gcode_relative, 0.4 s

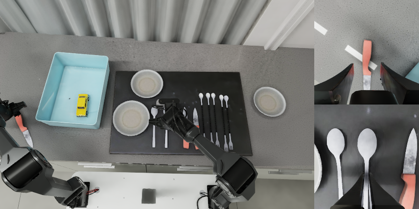R 275 -66 30, 19 1 -98, 0 -100 -1, 6. L 267 554 87, 18 20 -96, 57 -82 -6, 45. Camera 0 -1 921, 38 -2 -93, 3 -100 3

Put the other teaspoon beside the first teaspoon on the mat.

T1 G91 G1 X-0.4 Y-0.8 Z-7.7 A-0.6 B1.0 C-0.7 S0.0
T2 G91 G1 X0.2 Y0.4 Z0.2 A0.0 B0.0 C0.0 S46.0
